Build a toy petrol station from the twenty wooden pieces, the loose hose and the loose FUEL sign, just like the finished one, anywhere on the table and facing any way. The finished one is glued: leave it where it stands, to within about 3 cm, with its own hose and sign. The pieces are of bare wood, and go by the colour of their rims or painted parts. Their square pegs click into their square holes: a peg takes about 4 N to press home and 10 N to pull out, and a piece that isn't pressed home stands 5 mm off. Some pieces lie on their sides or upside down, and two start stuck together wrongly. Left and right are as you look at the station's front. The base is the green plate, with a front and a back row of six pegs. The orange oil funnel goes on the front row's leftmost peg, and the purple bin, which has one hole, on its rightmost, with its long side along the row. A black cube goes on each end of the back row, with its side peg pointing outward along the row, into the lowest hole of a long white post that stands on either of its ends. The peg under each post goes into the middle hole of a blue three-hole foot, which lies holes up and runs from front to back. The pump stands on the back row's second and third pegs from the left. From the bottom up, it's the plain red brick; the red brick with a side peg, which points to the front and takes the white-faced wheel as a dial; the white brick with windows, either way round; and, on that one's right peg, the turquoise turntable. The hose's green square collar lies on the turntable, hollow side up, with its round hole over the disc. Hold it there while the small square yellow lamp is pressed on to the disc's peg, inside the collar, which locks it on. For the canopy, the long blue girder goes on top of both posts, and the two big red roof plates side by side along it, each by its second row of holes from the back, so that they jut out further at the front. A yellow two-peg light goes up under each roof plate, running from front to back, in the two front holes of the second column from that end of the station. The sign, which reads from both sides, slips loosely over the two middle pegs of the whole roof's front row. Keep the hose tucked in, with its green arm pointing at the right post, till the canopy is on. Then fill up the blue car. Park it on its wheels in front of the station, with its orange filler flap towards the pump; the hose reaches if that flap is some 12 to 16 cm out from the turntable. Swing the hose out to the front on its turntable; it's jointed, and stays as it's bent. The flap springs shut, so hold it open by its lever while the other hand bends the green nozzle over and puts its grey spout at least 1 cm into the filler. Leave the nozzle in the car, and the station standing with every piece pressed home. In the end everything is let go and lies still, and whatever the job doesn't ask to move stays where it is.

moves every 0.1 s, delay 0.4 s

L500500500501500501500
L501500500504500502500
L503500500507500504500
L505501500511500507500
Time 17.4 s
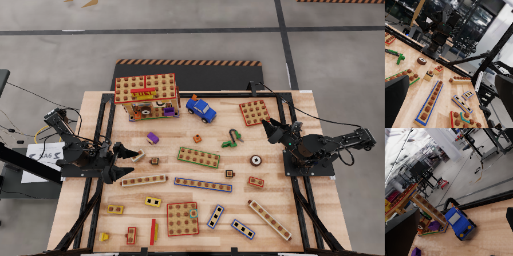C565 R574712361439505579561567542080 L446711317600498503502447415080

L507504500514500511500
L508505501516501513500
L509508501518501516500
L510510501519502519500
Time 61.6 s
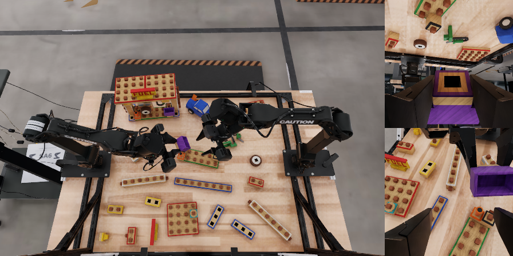C565 R503702329429566476468501595056 L488711330575560527466500594031

hold
hold
hold
hold
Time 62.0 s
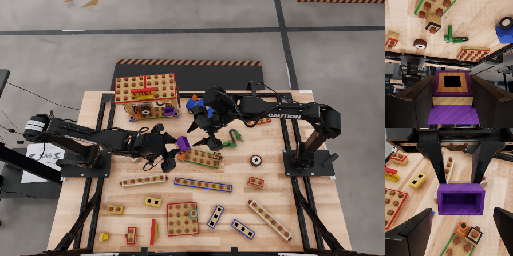C565 R497702335425561473465500594056 L488711330575560527466500594031

R497502499500500500510
R494505498500501500510
R493505497500501500506
R494505498
R494505498
R494504498
R495503499
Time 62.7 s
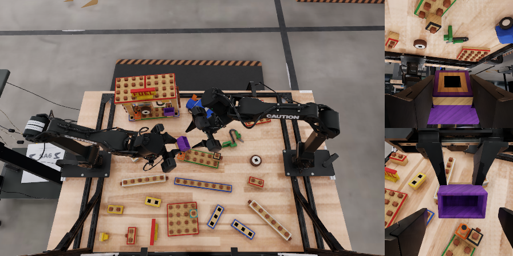C565 R496703335425561473466499594066 L488711330575560527466500594031

R496503500
R496502499
R496502499
R496503499
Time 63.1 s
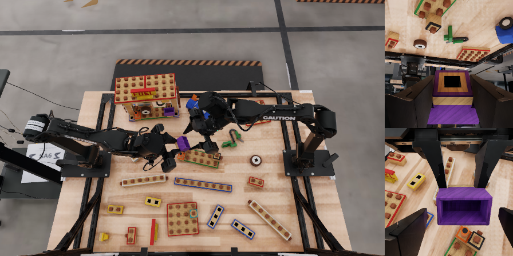C565 R494705334425561473466499594066 L488711330575560527466500594031

R497502499
R498502500
R498501500
R498501500
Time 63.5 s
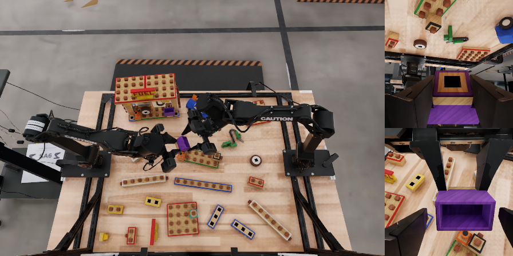C565 R492706333425561473466499594066 L488711330575560527466500594031

R497500499
R497500500
R498501499
R498502500
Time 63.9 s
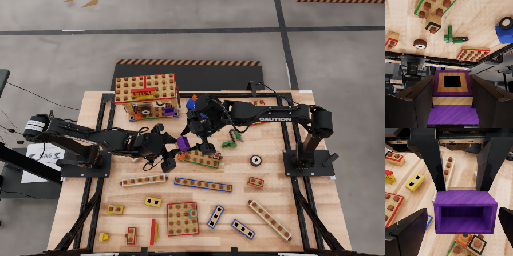C565 R491707333425561473466499594066 L488711330575560527466500594031

R498502500
R498501500
R498501499
R498501499
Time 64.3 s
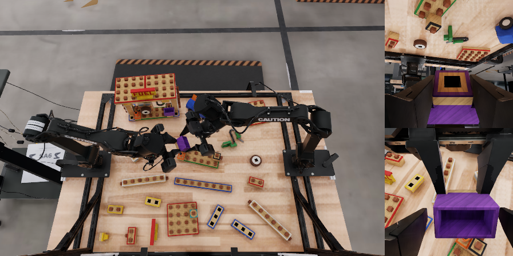C565 R490707333425561473466499594066 L488711330575560527466500594031

R498501500
R499501500499500501473
R499500500499500501473
R500501500500500500483
